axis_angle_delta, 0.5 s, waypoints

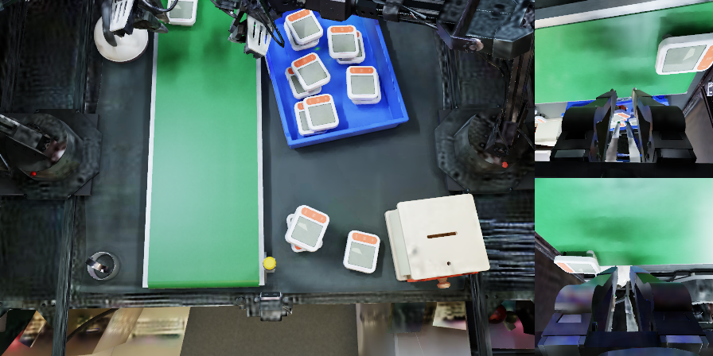R 222 70 130, 9 66 -74, -99 12 -2, 11. L 246 216 133, -9 -58 -81, 99 -16 0, 14. Camera -304 11 989, 24 -1 -97, -2 -100 0

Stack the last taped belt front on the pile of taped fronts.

right position: 10.1 4.8 -3.0; rotation: 0.90 0.41 -0.18 1.4; gripper: 1.1
left position: 9.1 3.9 -3.0; rotation: 0.66 0.12 0.74 1.3; gripper: 1.4
